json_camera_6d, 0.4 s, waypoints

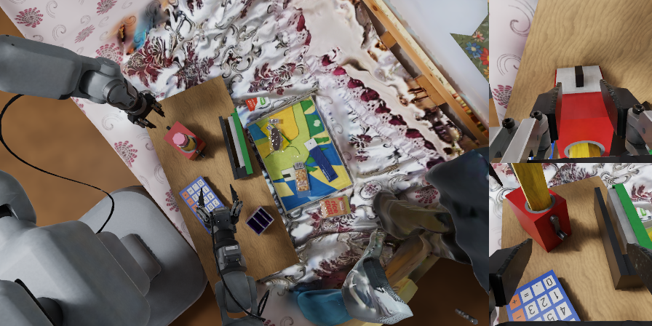R -79 70 1129, -18 -79 58, 98 -14 11, 81. L -256 -125 1203, 26 24 94, 63 -78 2, 34. Camera 1390, -1 -5 -100
{"right": {"position": [-0.079, 0.070, 1.129], "rotation": [0.010, -0.593, -0.805, 0.984, -0.137, 0.114], "gripper": 0.081}, "left": {"position": [-0.256, -0.125, 1.203], "rotation": [-0.736, -0.579, 0.350, 0.625, -0.780, 0.025], "gripper": 0.034}}

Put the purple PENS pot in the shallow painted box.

{"right": {"position": [-0.038, 0.149, 1.144], "rotation": [0.239, -0.661, -0.711, 0.959, 0.276, 0.066], "gripper": 0.081}, "left": {"position": [-0.256, -0.125, 1.203], "rotation": [-0.736, -0.579, 0.350, 0.625, -0.780, 0.025], "gripper": 0.034}}
